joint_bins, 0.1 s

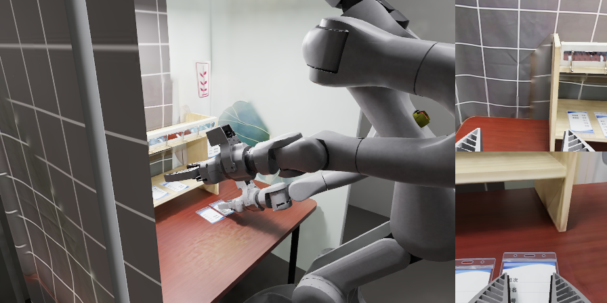R joints -73 5 -29 -84 5 3 -42, 453 -97 19, 84 -23 -49, -27 -96 0, 41. L joints 132 15 -13 -162 -18 12 13, 338 271 332, 93 2 -36, 1 -100 -2, 78. Camera -203 809 668, 54 -77 -34, -82 -58 0

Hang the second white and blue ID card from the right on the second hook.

127 127 128 126 128 126 128 85 128 128 128 128 128 128 128 168
